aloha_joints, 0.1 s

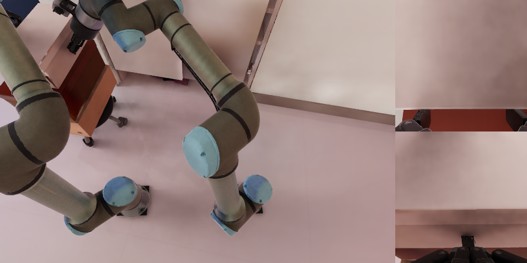R joints 129 -68 52 -107 -64 147, 418 401 527, 10 66 -75, 99 -16 -1, 0. L joints 123 -79 53 -64 -119 -43, 444 565 519, 26 -41 -87, -93 15 -35, 88. Camera -189 -9 1041, 48 -3 -88, -2 -100 2
[2.155, -1.378, 0.931, -1.125, -2.083, -0.750, 1.00, 2.260, -1.190, 0.901, -1.869, -1.109, 2.571, 0.00]

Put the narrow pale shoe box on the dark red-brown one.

[2.204, -1.287, 0.823, -1.064, -2.089, -0.674, 1.00, 2.306, -1.098, 0.788, -1.872, -1.142, 2.624, 0.00]
